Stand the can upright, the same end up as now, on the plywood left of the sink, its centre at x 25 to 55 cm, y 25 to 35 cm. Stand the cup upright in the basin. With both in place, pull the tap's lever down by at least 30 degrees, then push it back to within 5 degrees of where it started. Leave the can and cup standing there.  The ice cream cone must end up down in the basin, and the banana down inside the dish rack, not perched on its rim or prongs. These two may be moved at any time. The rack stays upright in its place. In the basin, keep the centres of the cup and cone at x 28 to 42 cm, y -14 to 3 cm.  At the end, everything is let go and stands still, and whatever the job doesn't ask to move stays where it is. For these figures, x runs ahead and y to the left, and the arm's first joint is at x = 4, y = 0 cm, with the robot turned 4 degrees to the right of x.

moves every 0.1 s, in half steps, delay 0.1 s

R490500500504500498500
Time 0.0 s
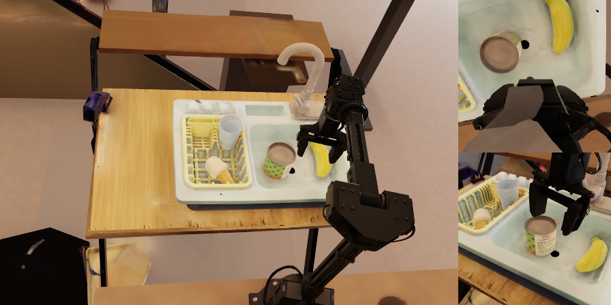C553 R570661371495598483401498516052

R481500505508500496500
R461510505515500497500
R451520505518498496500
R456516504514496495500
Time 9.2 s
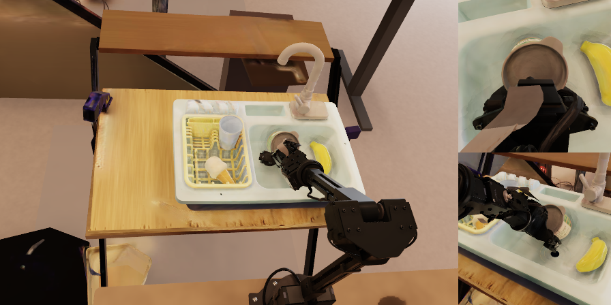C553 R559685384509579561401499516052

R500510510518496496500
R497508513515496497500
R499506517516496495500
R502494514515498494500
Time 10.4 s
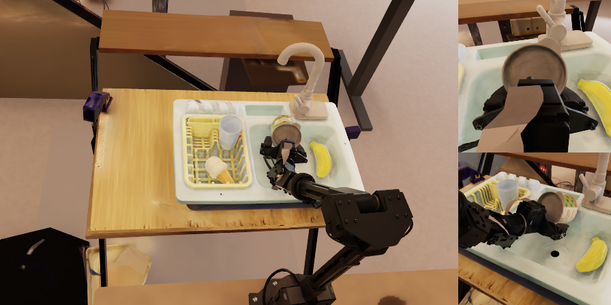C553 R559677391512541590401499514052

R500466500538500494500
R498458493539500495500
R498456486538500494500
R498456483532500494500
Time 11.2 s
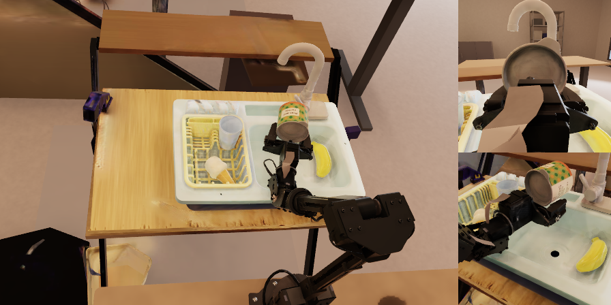C553 R559662388514499599401500514052

R503496500
hold
hold
R502496501
R502496501
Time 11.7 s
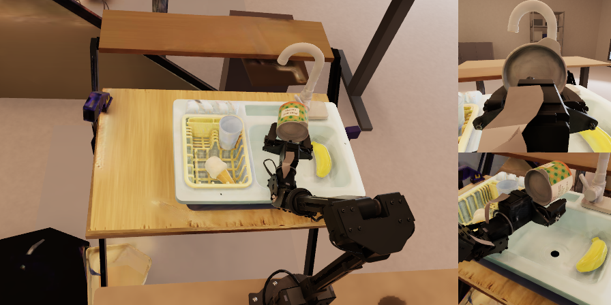C553 R559662388514499599401500514052

hold
hold
R485498493500496500500
R473496486501492498500
R450496477503488500500
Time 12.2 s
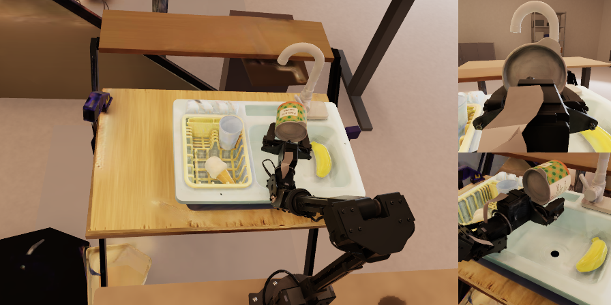C553 R557662387511498599401499511052

R439494471504486501500
R435494470503484500500
R435494470503484500500
R433494469506484499500
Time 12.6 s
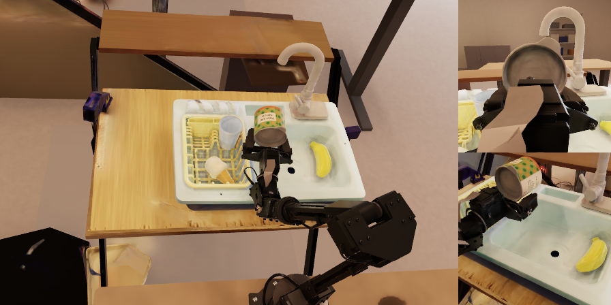C553 R545661382500496600400498500052

R432496468504484498500
R451498478501488498500
R450500479501490498500
R444498477503492500500
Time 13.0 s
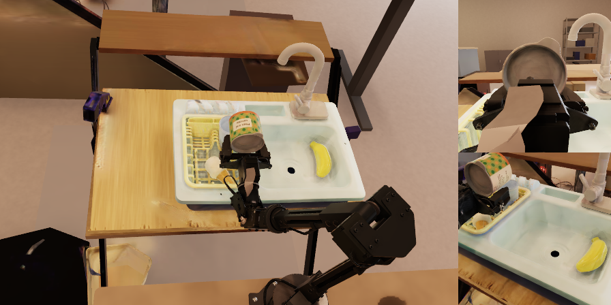C553 R533659376490493599401498490052

R429502471501486498500
R452502481501490498500
R451502482500492497500
R443502479500492497500
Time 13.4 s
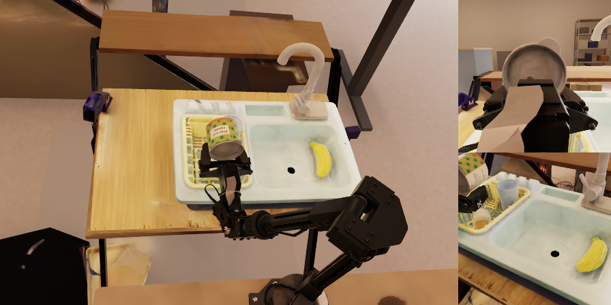C553 R522660371482492598402499482052

R427504474498488499500
R452504483498492499500
R453504482500492497500
R443504479500492497500
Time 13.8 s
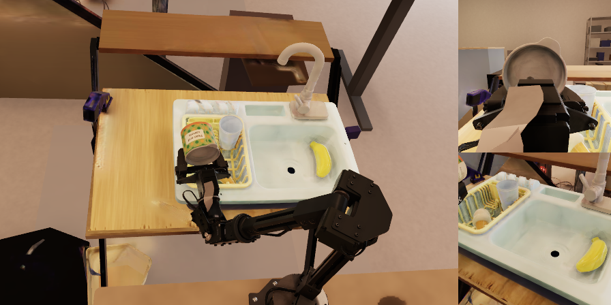C553 R511660368475492597403498475052

R430504474501490498500
R453504482501494498500
R452508481500494497500
R444510477498494499500
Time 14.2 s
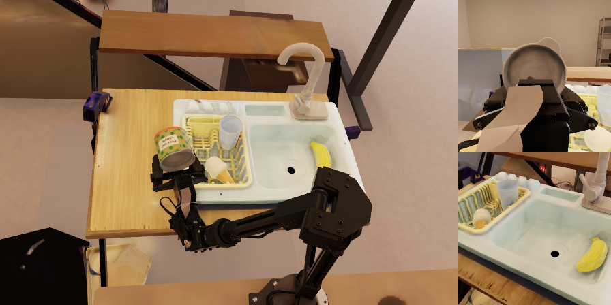C553 R500660364469492595405498468052

R432514470500492497500
R456512481
R465526480496498495500
R463540476494500495500
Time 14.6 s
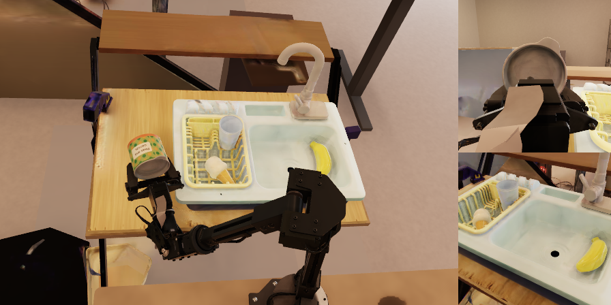C553 R489662359464492593407499464052

R458544473494498495500
R475556480491498495500
R492572491489502494500
R500568497490504493500
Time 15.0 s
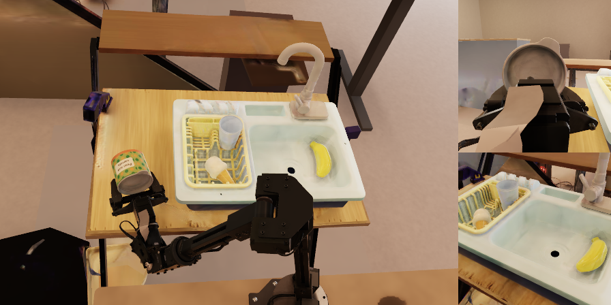C553 R482671355462497592408500462052

R501568498486502492500
R502570501482502494500
R502554501486502495500
R502544504479502491500
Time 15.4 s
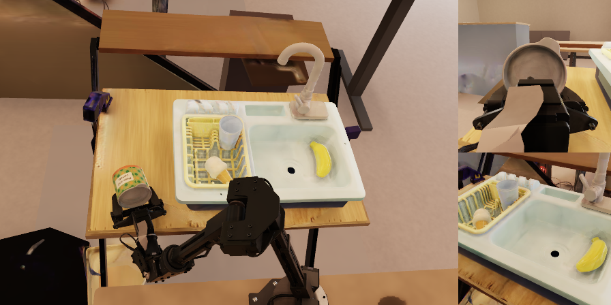C553 R482683355462506592407501462052

R502542507469504488500
R502528507465504486500
R500514507465502486500
R501498511463504486500
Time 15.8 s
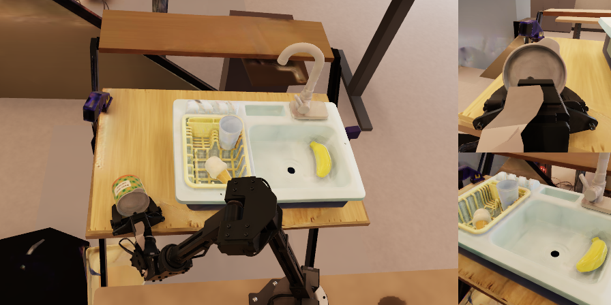C553 R481691354463529588408500461052

R503494512464504485500
R500490513464504488500
R500490513461504488500
R499488514463504489500
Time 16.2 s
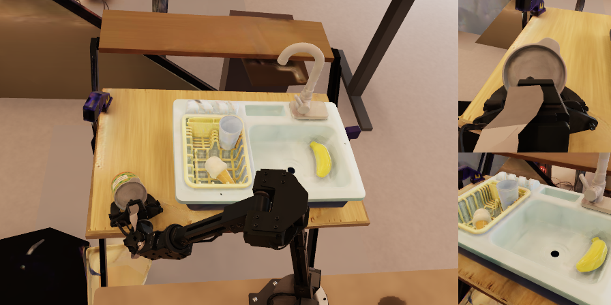C553 R481692355469556577408502462052

R496488515465504490500
R496490515462502491500
R495488516462502491500
R495490516465504490500
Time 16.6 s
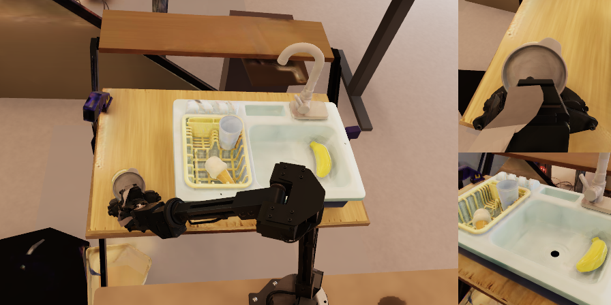C553 R481691356478578559408503461052

R495492516465504490500
R498496516466504489500
R498496519467504490500
R497502513475504490500
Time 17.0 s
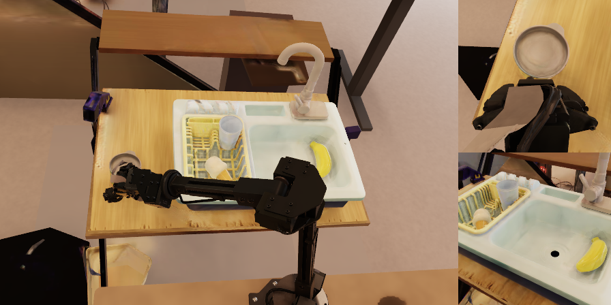C553 R480688358484591538408500462052

R498502509484504495500
R499504504491502498500
R500504503
hold
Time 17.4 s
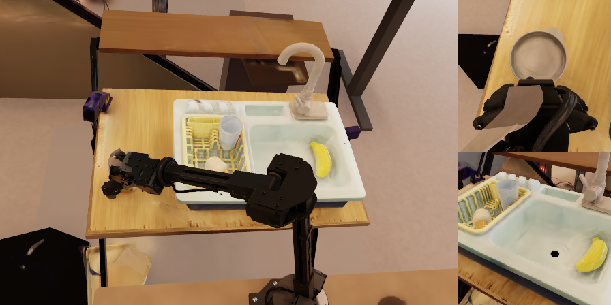C553 R479688360488595530407500463052

hold
hold
hold
hold
hold
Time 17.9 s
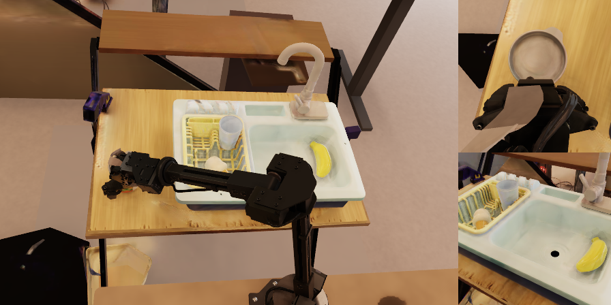C553 R479688360488595529407499463052

hold
hold
R502490497
R503482492
R507454490
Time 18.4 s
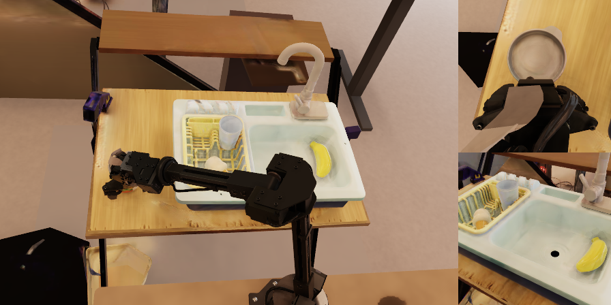C553 R480688360489595528407500464052

R509430489500498500500
R526414500497490500500
R544414511494486498500
R558432520494488495500
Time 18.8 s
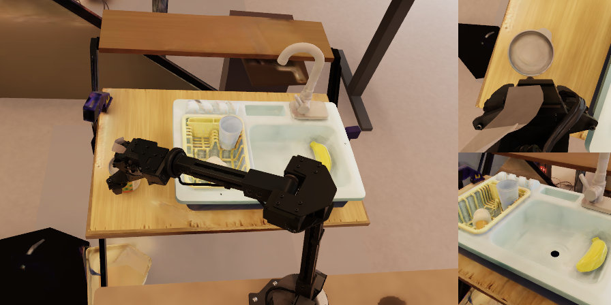C553 R484677358492597524409503458052

R563450526492488497500
R563462523491486495500
R539476515497494498500
R542486515495494496500
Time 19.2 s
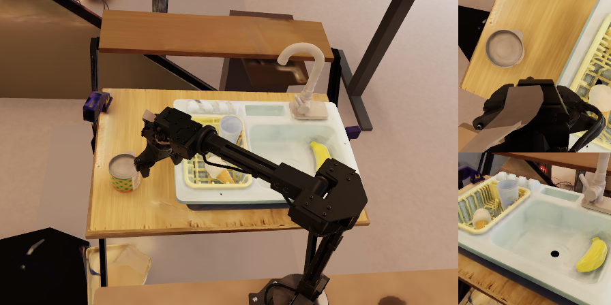C553 R496667363493598518414503449052

R558486517491486495500
R570484524489486494500
R576492523489486494500
R571500519489486494500
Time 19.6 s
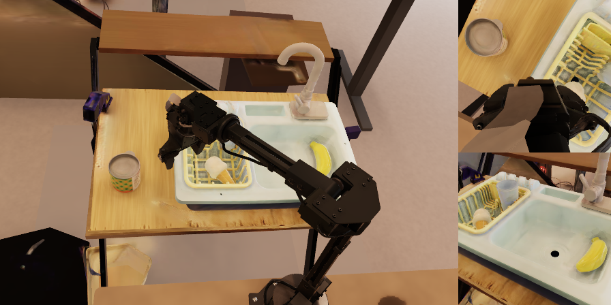C553 R507664367495599511421503439052

R565502517491488495500
R543500513494494498500
R531508509495496496500
R528516506495494496500
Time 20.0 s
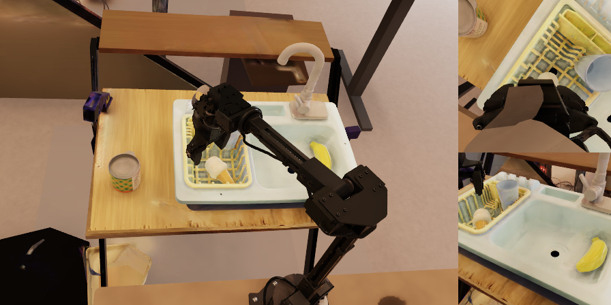C553 R517665370498600505426502432052

R526518505496494499500
R522516504497496500500
R516512505
R511510506500498500500
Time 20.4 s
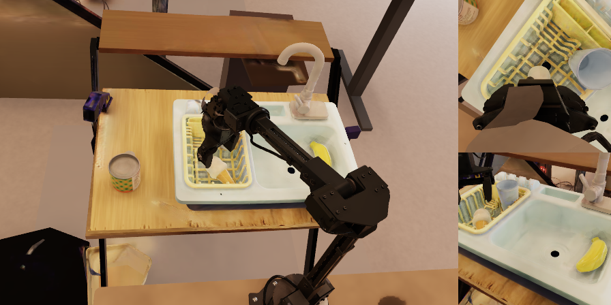C553 R522668371500600501429500429052

R508510503
R504514501
R503516502500498500500
R503514502
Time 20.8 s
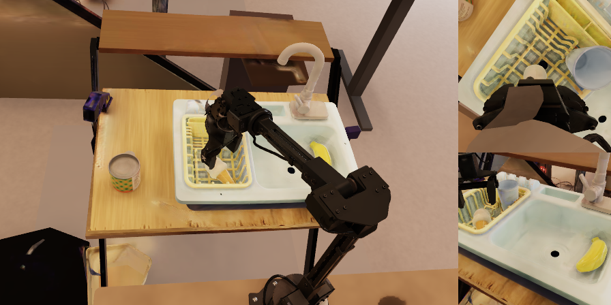C553 R524669371500600501430500428052

R502510501
R499506502
hold
hold
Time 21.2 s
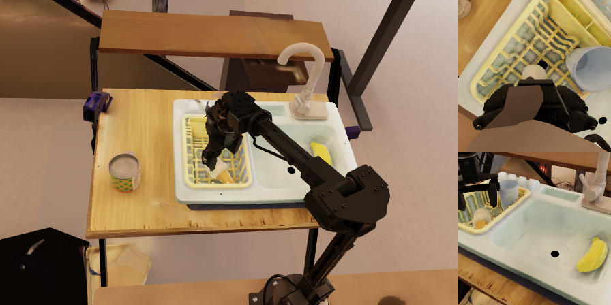C553 R524671371500600500431500428052

hold
hold
hold
hold
hold
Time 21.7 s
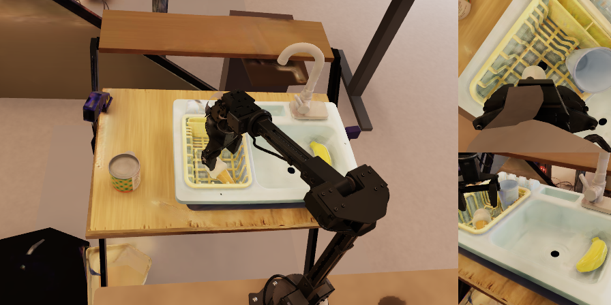C553 R524671372500600501431500428052

R501506498
R500512497
R501524498
R500532497
R500530497
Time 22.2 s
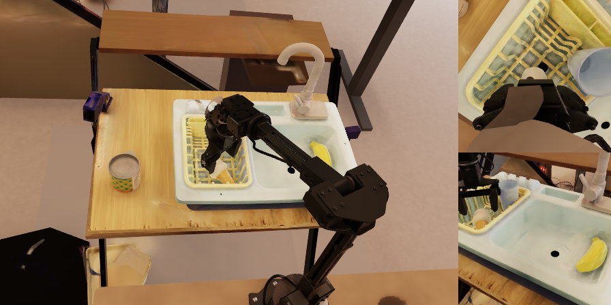C553 R524675372499600501431501428052

R501524498
R500518500
R498516499
R498516499
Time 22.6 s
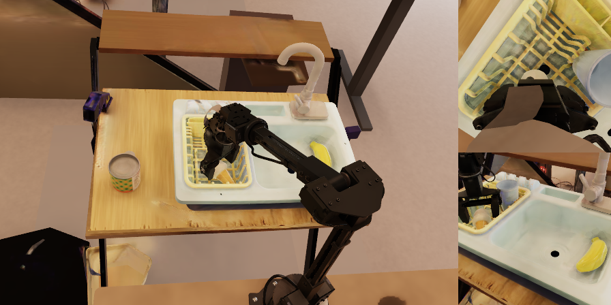C553 R524679371500600501431500428052

R500516500
R500508500
R500506500
R500508500
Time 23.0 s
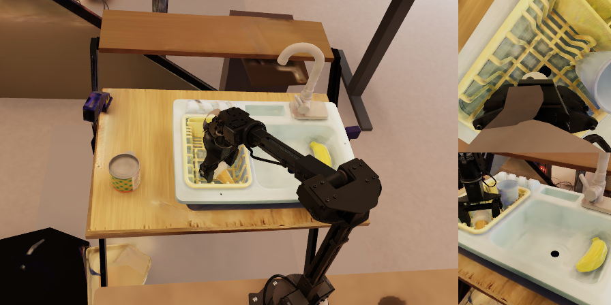C553 R524682371500600501431500428052

R500506500500500500460
R500502500500500500460
R500498500500500500460
R500500500500502500460
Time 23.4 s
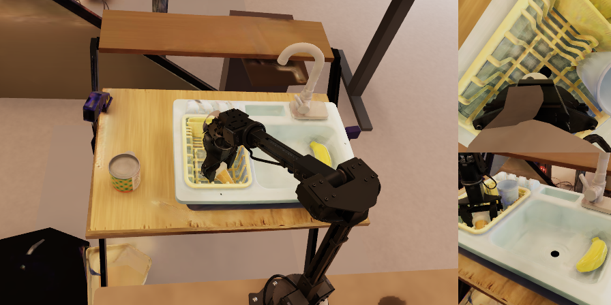C553 R524683371500600501431500428041

R500500500500500500460
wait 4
R496492502
R495484504
R497456508
R498430509
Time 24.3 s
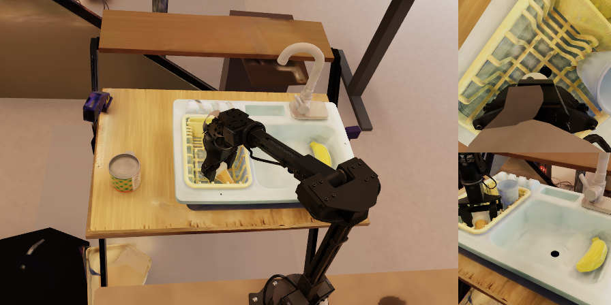C553 R524682371500600500431500428041

R510408513
R523394513
R542402517
R555418520
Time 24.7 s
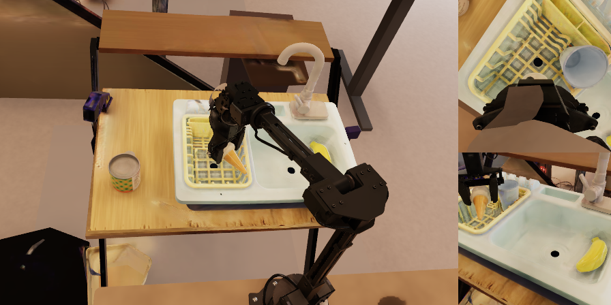C553 R527666373501600497431499427041

R567450521
R571474522
R565486520
R562502518
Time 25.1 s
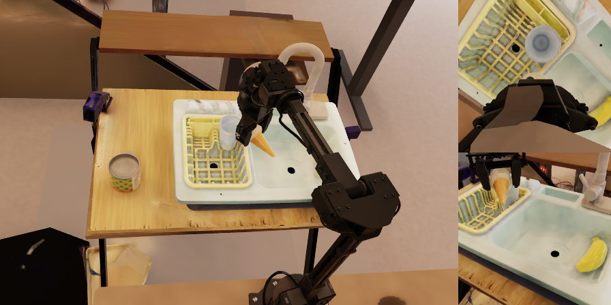C553 R540658378501600498432499427041

R562518518
R549520515
R534538511
R524558508
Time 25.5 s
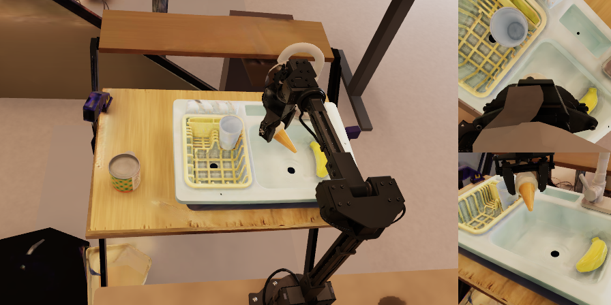C553 R550659382500600501431501428040

R523564503
R520562503
R515556504
R512550501
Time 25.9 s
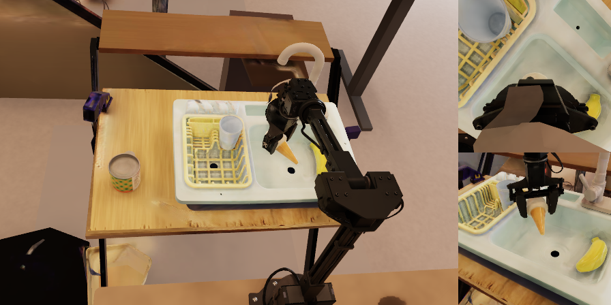C553 R554672383500600502431501428040

R509540502
R507524500
R504518501
R504520501
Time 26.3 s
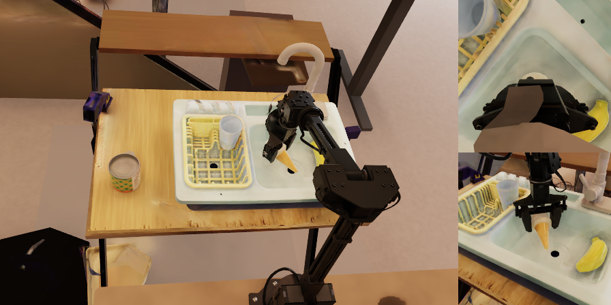C553 R556679384500600501431501428040

R504520501
R503516500
R503514500
R502516501
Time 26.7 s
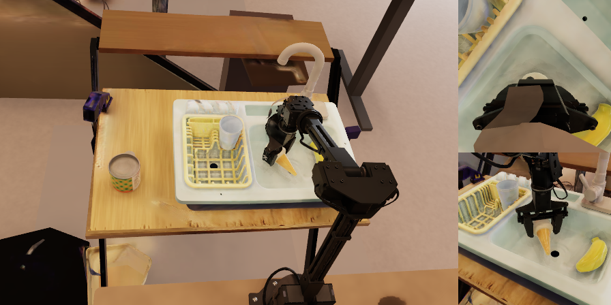C553 R557682384500600501431501428040

R502510501
R500508500
R500508500
R500506500500500500514
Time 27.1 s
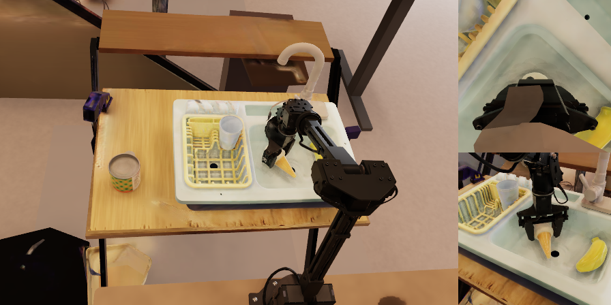C553 R557685384500600501431501428040

R500502500500500500512
R502500501500500500510
hold
hold
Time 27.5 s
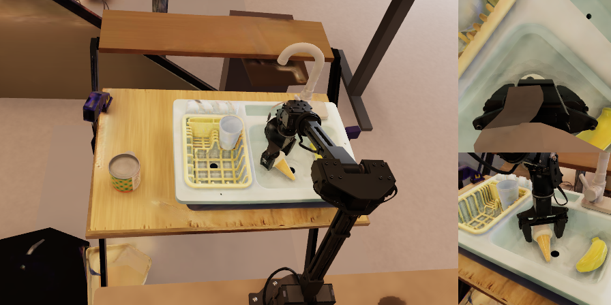C553 R557685384500600501431501428051

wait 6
R498490499
R498480499
R504452501501504498500
R508434499501508496500
R519436502507518488500
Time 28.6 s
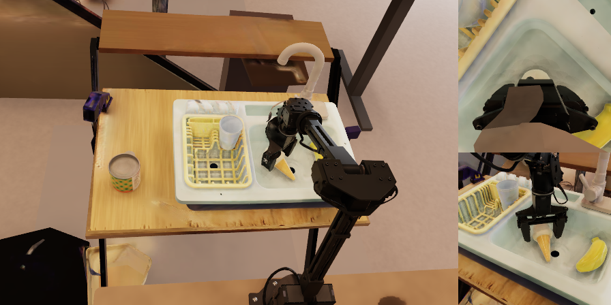C553 R557682383500600497431498428051

R528452499506526482500
R535474497506528479492
R540488498507530478492
R541492496508532476500
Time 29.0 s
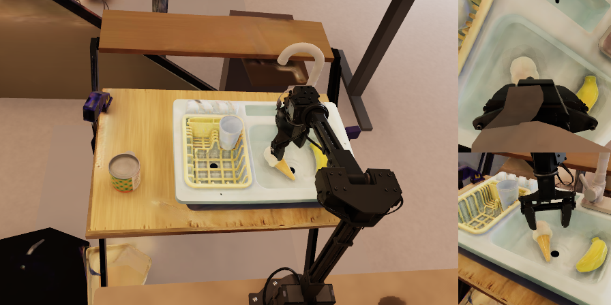C553 R562675383511599500419509442046

R538494496510532477500
R538496496511530479500
R540498498513528477500
R537498498514528478500
